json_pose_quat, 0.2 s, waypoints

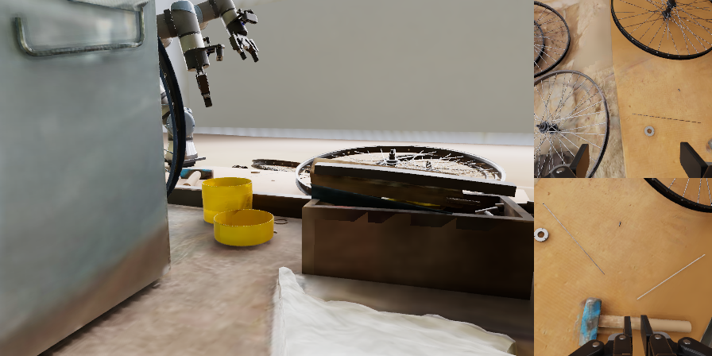R 426 -92 273, 24 7 -97, 62 -78 10, 13. L 371 268 450, 49 -1 -87, -4 -100 0, 88. Camera 1226 -1097 251, -49 85 -18, 87 50 -1
{"right": {"position": [0.426, -0.092, 0.273], "rotation": [0.009, 0.934, 0.335, 0.126], "gripper": 0.013}, "left": {"position": [0.371, 0.268, 0.450], "rotation": [0.003, 0.967, -0.018, 0.255], "gripper": 0.088}}

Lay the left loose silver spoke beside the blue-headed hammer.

{"right": {"position": [0.446, -0.008, 0.198], "rotation": [0.011, 0.878, 0.474, 0.070], "gripper": 0.014}}
